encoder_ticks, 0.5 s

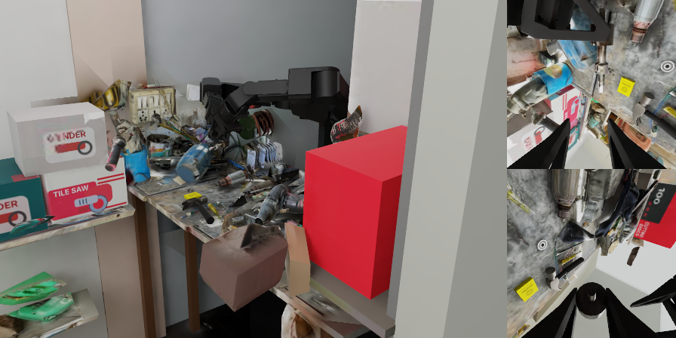R joints -94 39 94 -104 18 22 -20, 457 -9 189, 20 85 -48, -11 51 85, 29. L joints -60 -152 65 81 0 -37 36, 528 52 256, 18 -63 -76, -19 73 -65, 38. Camera 1378 1548 740, -53 -78 -34, -83 56 0
978,2497,3115,870,2248,2302,1825,29,1365,314,2789,2969,2049,1623,2462,38

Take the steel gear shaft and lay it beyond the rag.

973,2495,3099,874,2240,2301,1829,0,1363,312,2788,2971,2053,1620,2459,38
